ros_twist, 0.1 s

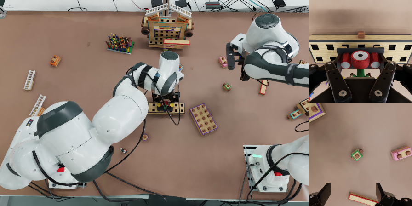R 410 -369 206, 0 -17 -99, 100 -2 0, 82. L 278 10 75, -26 1 -97, -1 -100 -1, 69. Camera -49 58 1044, 33 1 -95, 1 -100 -1

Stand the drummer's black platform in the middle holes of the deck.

right_twist: {linear: {x: 0.000, y: 0.000, z: 0.000}, angular: {x: 0.00, y: 0.00, z: 0.00}}
right_gripper: {position: 0.082}
left_twist: {linear: {x: -0.002, y: 0.002, z: -0.017}, angular: {x: 0.00, y: 0.00, z: 0.00}}
left_gripper: {position: 0.029}
